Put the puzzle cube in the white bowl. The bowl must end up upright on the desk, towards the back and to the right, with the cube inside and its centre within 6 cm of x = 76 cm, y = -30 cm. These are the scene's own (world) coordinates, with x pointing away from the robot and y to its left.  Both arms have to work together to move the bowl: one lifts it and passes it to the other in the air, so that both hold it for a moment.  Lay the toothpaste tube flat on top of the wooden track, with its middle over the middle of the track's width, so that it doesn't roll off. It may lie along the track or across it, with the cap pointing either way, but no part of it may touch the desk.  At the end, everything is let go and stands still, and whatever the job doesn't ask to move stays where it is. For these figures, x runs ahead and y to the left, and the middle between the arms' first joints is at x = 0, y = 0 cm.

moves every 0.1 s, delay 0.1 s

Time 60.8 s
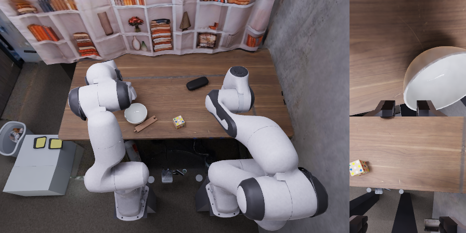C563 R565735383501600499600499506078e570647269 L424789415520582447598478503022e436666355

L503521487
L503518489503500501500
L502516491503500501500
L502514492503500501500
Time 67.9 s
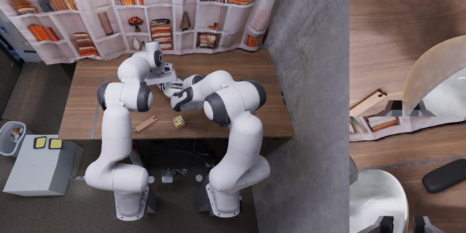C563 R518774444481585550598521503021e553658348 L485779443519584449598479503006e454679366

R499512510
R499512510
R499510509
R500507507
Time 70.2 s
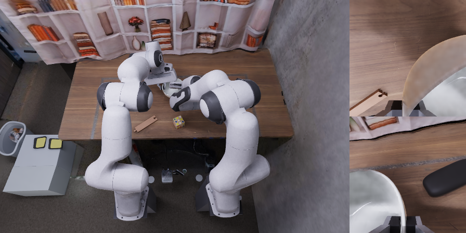C563 R517778447482584550598520502006e551661352 L485779443519584449598479503006e454679365

L501500499500500500515
R499498501
R499497501 L499503501
R499496501 L498503501
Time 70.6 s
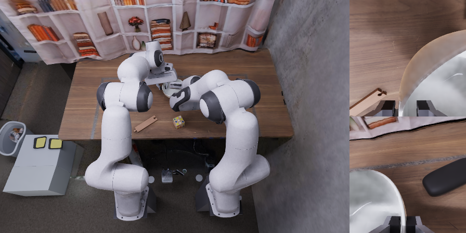C563 R517779447482585550598520502006e551661352 L485778443519584449598479502022e454678365

R500497500 L499503501
R500498499 L499503502
R500498499 L497496506
R500498499 L496490510
R500498499 L490476519501500501500
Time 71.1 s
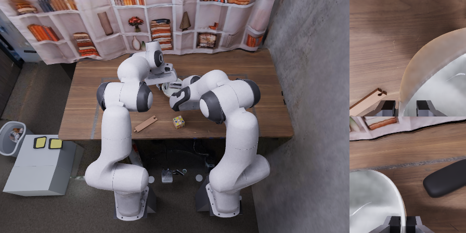C563 R517778447482584551598520502006e551661352 L485778443519584449598479503022e453678365

R500498499 L484463527502500501500
R508499503 L464464527508499504515
R515499506 L446472524513499506515
R535500517 L433488518517497509518
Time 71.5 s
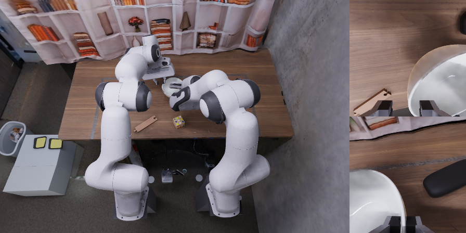C563 R518778448482584551598519502006e553661353 L477769451518588456598482504038e452676364

R552501526 L428503512518496509509
R565502534 L432517505516493509511
R572505538 L438527501514492508505
R571508540 L443532500512490508508
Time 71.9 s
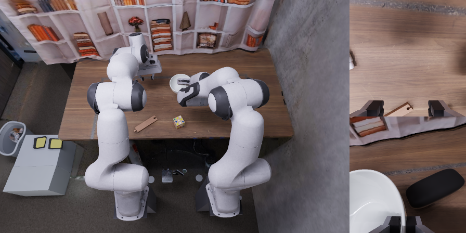C563 R535777456483584552598519501006e563663356 L456772456513596474599490510049e447671361

R568510540498498502494 L445533501512489508506
R565510541498498503494 L446533503511488508509
R564510542499498503494 L446532505511487509506
R565510543499498503494 L448532507511487508508
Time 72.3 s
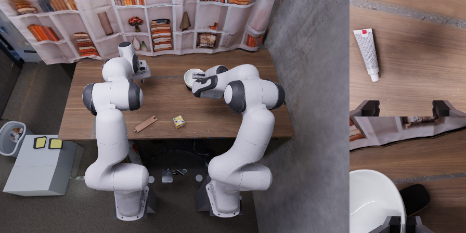C563 R557778467483584552598519501006e578667360 L439783456508599488597495522058e444671360

R565509543499498503494 L450533508511487508505
R563512543499498503494 L461529508508489507505
R562514542499498502494 L472524507506492506500
R556521540499498502494 L486516506503495504500
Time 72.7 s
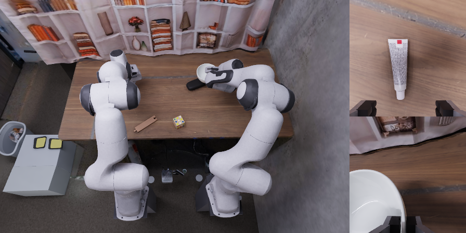C563 R578779479483584552598519501006e590674363 L425791457502600498594499533063e442672361

R552527537499498502494 L495509506502498502500
R545533534500498503494 L499505505
R541538531500498503494 L500504505
R533537526500498503494 L500504504
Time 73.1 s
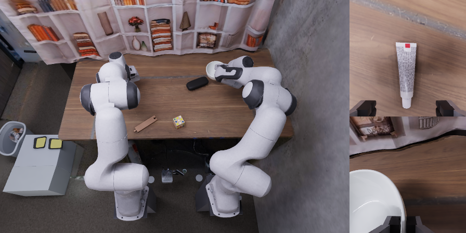C563 R592786488483584552598519501006e598685367 L423792457501600500594499535063e442673362

R526535522 L500504504
R516530517 L500504504
R508525512 L500504504
R504518509 L500503504
